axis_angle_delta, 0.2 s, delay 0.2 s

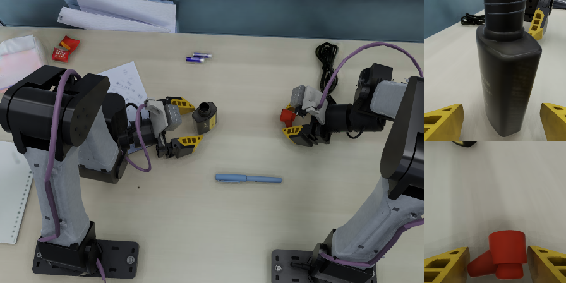R 311 -170 14, 14 80 -58, 98 -18 -1, 48. L 285 40 30, 30 -93 -19, -95 -31 2, 64. Camera 14 -15 796, 29 2 -96, 5 -100 0

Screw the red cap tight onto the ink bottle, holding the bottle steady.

right position: 0.1 0.0 0.0; rotation: 0.01 -0.99 0.17 0.2; gripper: 3.0
left position: 0.1 -0.2 0.3; rotation: -0.42 -0.90 -0.07 0.8; gripper: 6.4
